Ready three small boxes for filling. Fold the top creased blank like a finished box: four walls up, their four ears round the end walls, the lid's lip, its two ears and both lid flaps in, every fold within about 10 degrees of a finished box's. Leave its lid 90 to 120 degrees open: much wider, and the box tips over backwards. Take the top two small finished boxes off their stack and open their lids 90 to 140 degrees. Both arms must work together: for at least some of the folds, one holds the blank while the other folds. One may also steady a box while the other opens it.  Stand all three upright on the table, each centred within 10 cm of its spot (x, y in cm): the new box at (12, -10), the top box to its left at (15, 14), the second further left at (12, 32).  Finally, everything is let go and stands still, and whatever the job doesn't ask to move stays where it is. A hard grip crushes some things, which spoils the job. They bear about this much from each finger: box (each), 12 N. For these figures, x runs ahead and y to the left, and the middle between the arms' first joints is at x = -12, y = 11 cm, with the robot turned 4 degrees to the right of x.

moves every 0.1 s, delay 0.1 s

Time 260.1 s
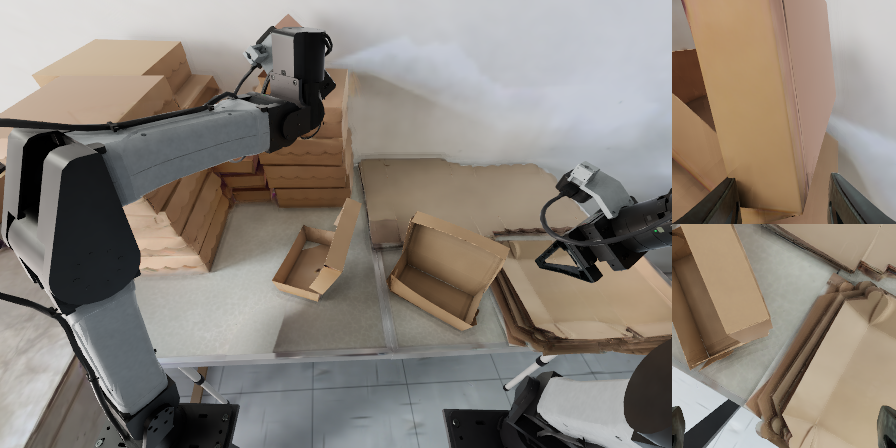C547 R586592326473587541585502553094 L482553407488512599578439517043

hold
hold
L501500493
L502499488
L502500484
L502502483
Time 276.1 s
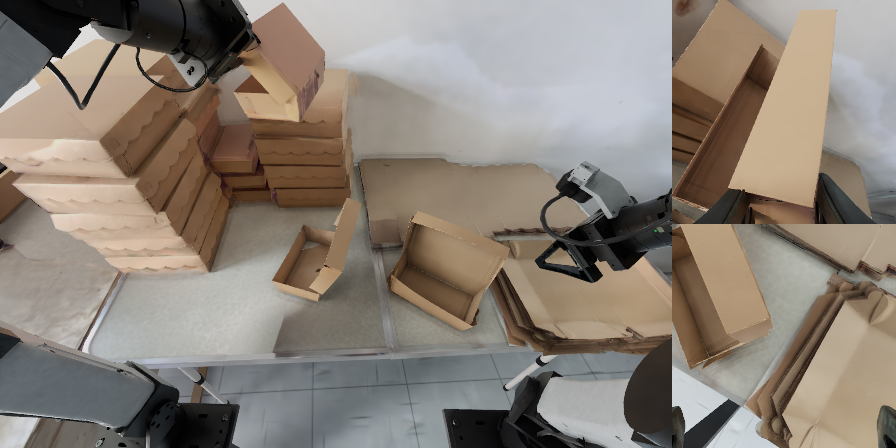C547 R586592326473587541585502553094 L469529368525541588580441505032

L492500477502497512500
L488505478504496515500
L487514476505497519500
L490516482504497518500
L489516483506498520500
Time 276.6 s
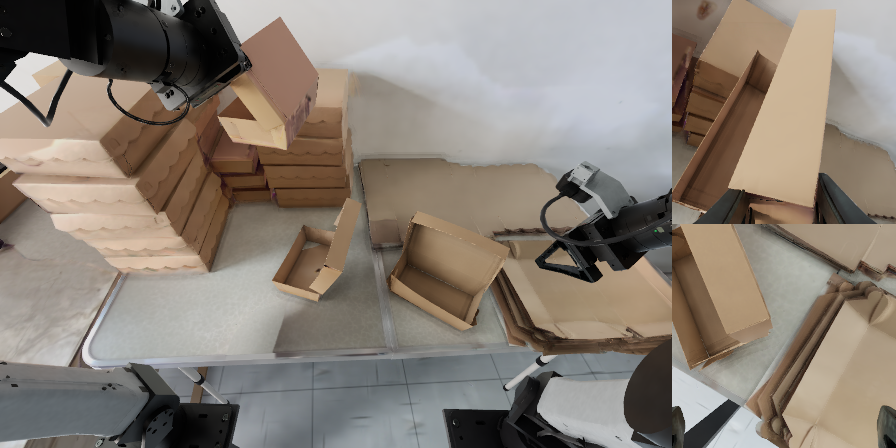C547 R586592326473587541585502553094 L468533352521543588590456500032

L486520486508498522500
L488519492507498519500
L489516490508499519500
L489514490511499520500
L492513492509499517500
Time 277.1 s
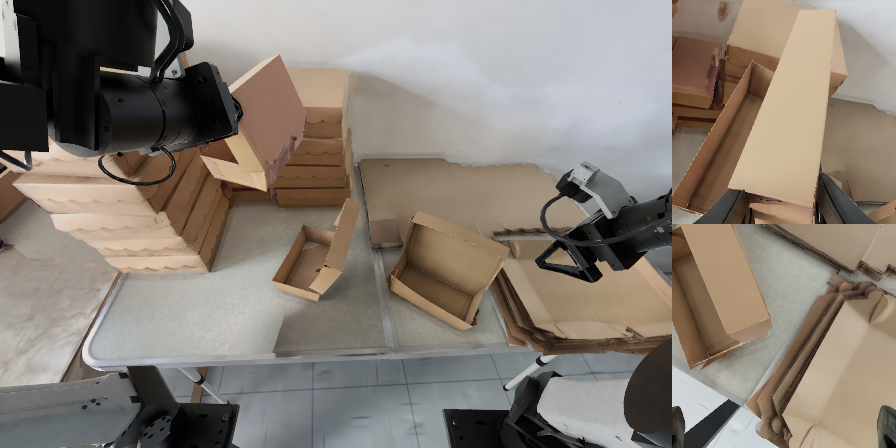C547 R586592326473587541585502553094 L464542344514542590597476496032

L490514491509499518500
L490515490510499520500
L491514493508498517500
L492517492508498518500
L491519493510498518500
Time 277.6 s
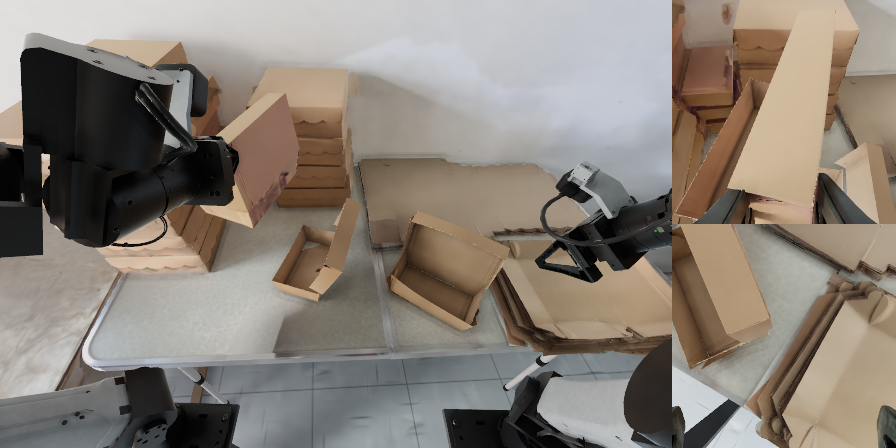C547 R586592326473587541585502553094 L461552336511537592599498489032

L492519495508498516500
L492521496506496512500
L493521498506493508500
L494532496504492507500
L496523499503494505500
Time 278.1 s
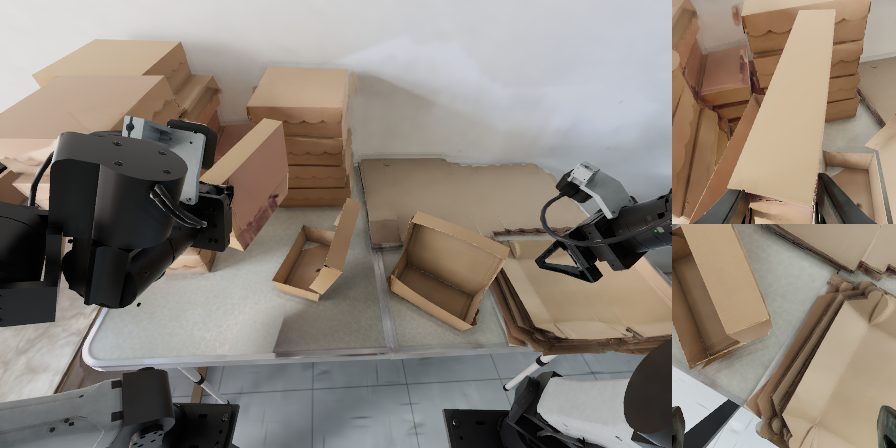C547 R586592326473587541585502553094 L459563332507533594598515487032

L494521500503492503500
L494524500504492502500
L495535499504492503500
L496526500503493502500
L496523500504493501500
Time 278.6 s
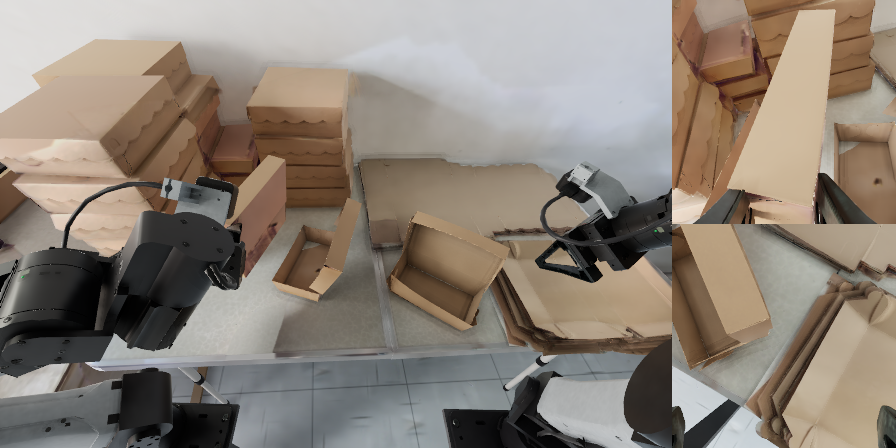C547 R586592326473587541585502553094 L458578329502534594597523489032

L496524500505492501500
L496535498504493503500
L495524500504493502500
L496522500504493502500
L496520500505493501500
